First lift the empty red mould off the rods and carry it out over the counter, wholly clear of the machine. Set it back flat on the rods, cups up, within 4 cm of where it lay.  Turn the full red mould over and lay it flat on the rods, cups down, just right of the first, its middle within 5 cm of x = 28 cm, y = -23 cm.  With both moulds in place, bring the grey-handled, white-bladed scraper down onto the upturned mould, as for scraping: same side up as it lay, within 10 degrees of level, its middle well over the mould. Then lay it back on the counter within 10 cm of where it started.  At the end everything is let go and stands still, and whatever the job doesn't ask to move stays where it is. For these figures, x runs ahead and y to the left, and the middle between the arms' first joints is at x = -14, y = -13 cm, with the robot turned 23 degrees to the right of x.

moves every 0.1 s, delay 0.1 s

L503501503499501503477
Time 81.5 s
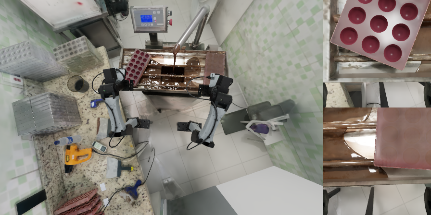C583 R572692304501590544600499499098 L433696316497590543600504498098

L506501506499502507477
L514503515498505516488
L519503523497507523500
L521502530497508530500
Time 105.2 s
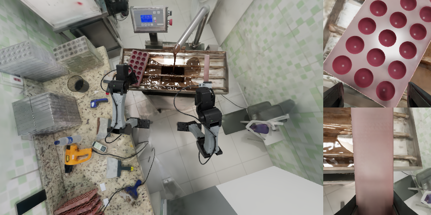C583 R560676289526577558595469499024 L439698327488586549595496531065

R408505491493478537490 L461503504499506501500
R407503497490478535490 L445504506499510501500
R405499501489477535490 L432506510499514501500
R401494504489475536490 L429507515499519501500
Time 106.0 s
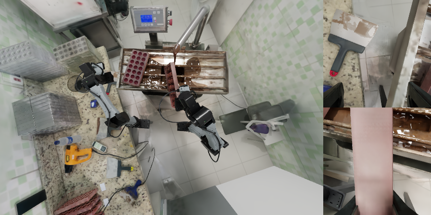C583 R519680286461581543591526532024 L394702330489589545597501524065

R427475545490485547490 L442535512501525500500
R434471549491486549490 L449548512501524500500
R439468550492487550490 L467564510501522500500
R443466550493487550490 L477573511503519500500
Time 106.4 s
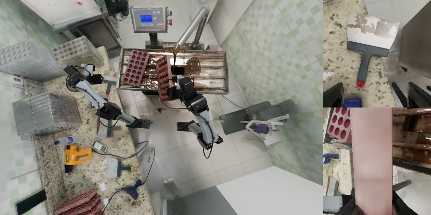C583 R508683300438570535578558522024 L373714332496590543600501506065

R451471545495489546490 L487574511504516500500
R460476541497491542490 L488567513505513501500
R470481532499493535490 L487553515507510502500
R476482526501493529490 L488543514507508503500
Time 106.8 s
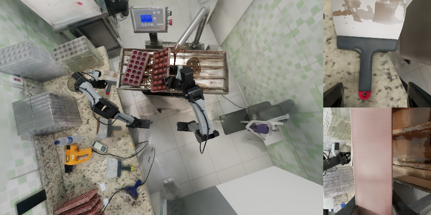C583 R502688316423553536558581504024 L370737331503592539600499493065

R478478518505491524490 L491530512507506502500
R479475512508488520490 L493522510506505500500
R478472505510485517490 L495513509505504499500
R478471500511483515490 L498509507505503498500
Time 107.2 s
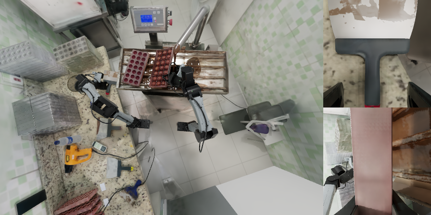C583 R502691322421546541548588493024 L368746332502591541599504488065

R478472498512483513490 L501507505504502497500
R479475496511482512490 L502507504503502496500
R480476496511482511490 L503506504503502496500
R480476495511482511490 L502506504503501496500
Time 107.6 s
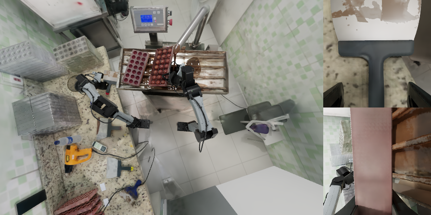C583 R501690323420544541545589493024 L367747333501590543599505487065

R481476495511483510490 L502505503502501496500
R483475493511484510490 L502505502501501497500
R486476491510486509490 L502503501
R488477490508488508490
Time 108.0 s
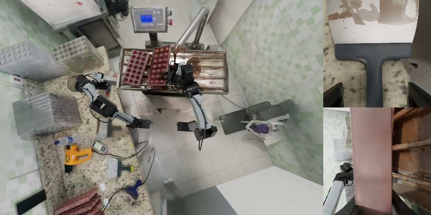C583 R499689324417540538543590499024 L368748334504589544599502487065

R490482490505490507490
R493488490502492505490
R495492492500494504490
R497495494499497502490
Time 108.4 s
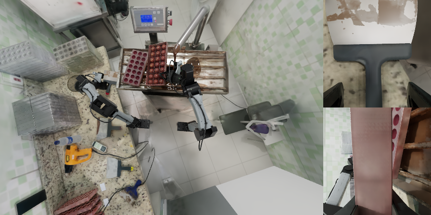C583 R497685324412533534538592508024 L368749334505589545599501486065

R499497496
R500497498
R500498499
R500498499
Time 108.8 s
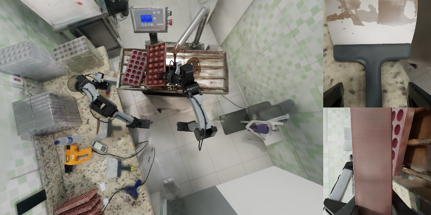C583 R496685323411532532536593509024 L368749334505589545599501486065

hold
hold
hold
hold
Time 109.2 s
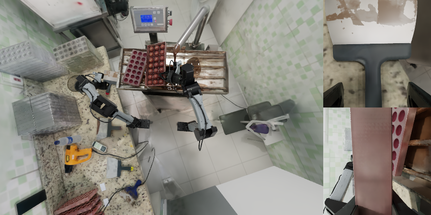C583 R496684323411531533536593509024 L368749334505589545599501486065

hold
hold
hold
hold
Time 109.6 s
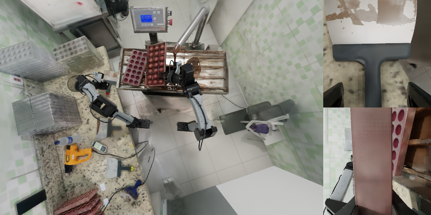C583 R496684323411532532536593508024 L368749334505589545599501486065

hold
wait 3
R502506504 L498508499
R503512508499501500490 L496516499
R506529519497502499490 L495535499
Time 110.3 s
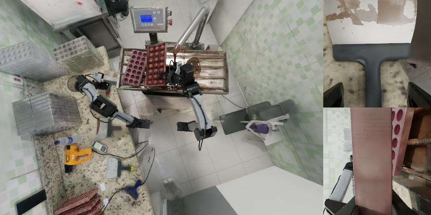C583 R496685323411532533536593507024 L368749334505589545599501486065

R509545530495504498490 L495553497499499500500
R510560534494504497490 L497559496
R508569532493503497490 L496552497
R504562520495501497490 L494534500
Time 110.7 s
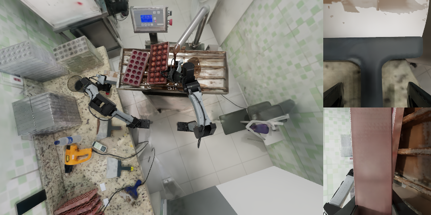C583 R499693329413534535538593503024 L368762333507590543599499486065

R501549511 L493522501502499503500
R499532506 L495514500
R499522505504498501490 L497512498
R499515504504498501490 L499511496
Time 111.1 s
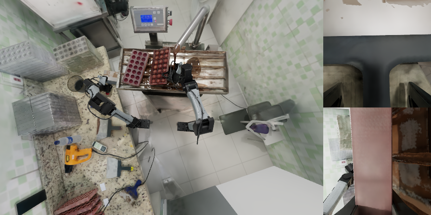C583 R500706332415539535540592496024 L367766334504589545599502486065

R499514503503498501490 L500512495
R500514502 L501512495
R500515501 L502512494
R500515500 L502510495
